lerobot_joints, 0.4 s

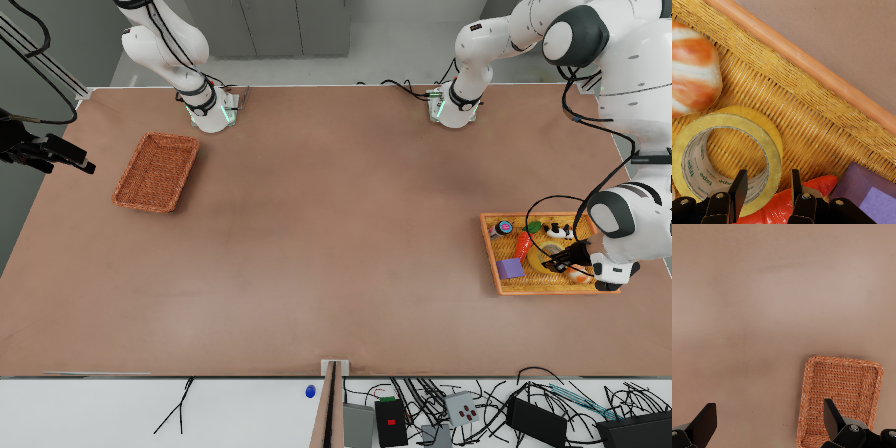R joints 0 -1 -1 -88 2 86 2, 538 -524 475, -3 3 -100, -5 -100 -3, 89. L joints 9 37 7 -93 -5 129 -16, 657 716 85, -2 -1 -100, 56 -83 -1, 40. Camera 822 23 938, -33 -1 -94, 0 100 -1
{"right_j1.pos": 0.1, "right_j2.pos": -0.5, "right_j3.pos": -1.4, "right_j4.pos": -88.2, "right_j5.pos": 1.9, "right_j6.pos": 85.7, "right_j7.pos": 1.9, "right_grip.pos": 100, "left_j1.pos": 9.1, "left_j2.pos": 36.9, "left_j3.pos": 7.0, "left_j4.pos": -93.1, "left_j5.pos": -5.2, "left_j6.pos": 129.0, "left_j7.pos": -15.8, "left_grip.pos": 45}

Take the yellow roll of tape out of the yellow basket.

{"right_j1.pos": 0.1, "right_j2.pos": -0.5, "right_j3.pos": -1.4, "right_j4.pos": -88.2, "right_j5.pos": 1.9, "right_j6.pos": 85.7, "right_j7.pos": 1.9, "right_grip.pos": 100, "left_j1.pos": 9.4, "left_j2.pos": 40.9, "left_j3.pos": 6.5, "left_j4.pos": -92.5, "left_j5.pos": -5.6, "left_j6.pos": 133.3, "left_j7.pos": -15.3, "left_grip.pos": 44}
